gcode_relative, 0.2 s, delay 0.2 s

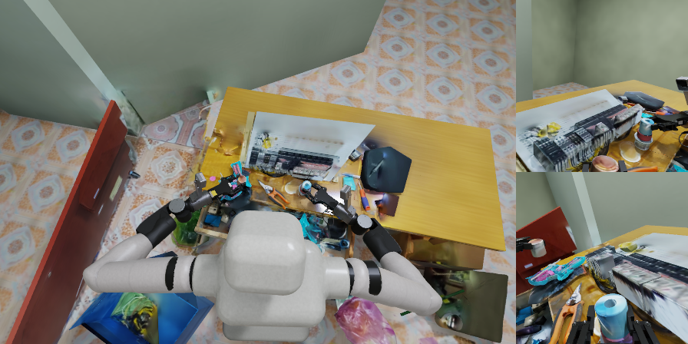R 366 -170 193, 61 79 -7, 75 -60 -27, 36. L 370 118 255, 52 -84 -14, -83 -54 14, 37. Camera -24 19 1289, 39 2 -92, 2 -100 -2

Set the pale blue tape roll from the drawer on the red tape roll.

T1 G91 G1 X0.0 Y0.0 Z0.0 A0.0 B0.0 C0.0 S54.8
T2 G91 G1 X0.0 Y0.0 Z0.0 A0.0 B0.0 C0.0 S19.3
